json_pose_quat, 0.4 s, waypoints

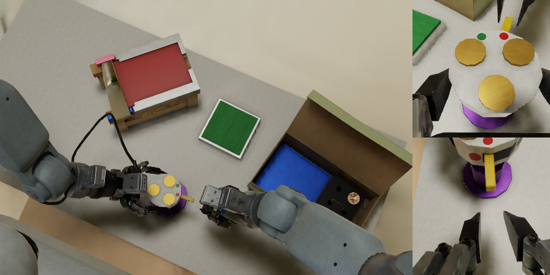R 275 -115 125, -6 52 -85, 99 12 0, 26. L 264 -19 139, 31 -71 -63, -91 -41 0, 78. Camera 140 -180 1380, 22 10 -97, 41 -91 0
{"right": {"position": [0.275, -0.115, 0.125], "rotation": [0.205, -0.638, -0.720, -0.182], "gripper": 0.026}, "left": {"position": [0.264, -0.019, 0.139], "rotation": [0.234, 0.758, -0.493, 0.358], "gripper": 0.078}}

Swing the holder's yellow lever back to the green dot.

{"right": {"rotation": [0.205, -0.637, -0.720, -0.182]}, "left": {"position": [0.264, -0.019, 0.127], "rotation": [0.234, 0.758, -0.493, 0.357], "gripper": 0.038}}
